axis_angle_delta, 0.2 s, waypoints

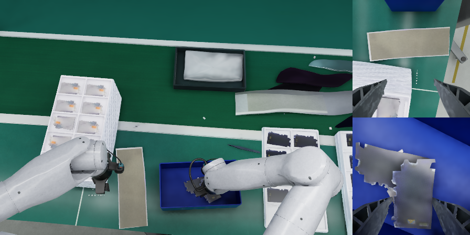R 276 -125 29, -1 2 -100, 47 -88 -2, 54. L 278 238 234, 0 0 -100, -100 -6 0, 67. Camera 74 -14 1277, 37 2 -93, 3 -100 -1

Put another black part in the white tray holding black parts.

right position: 0.3 -0.2 3.1; rotation: 0.01 0.04 1.00 0.9; gripper: 4.3
left position: 0.0 0.0 0.0; gripper: 6.8
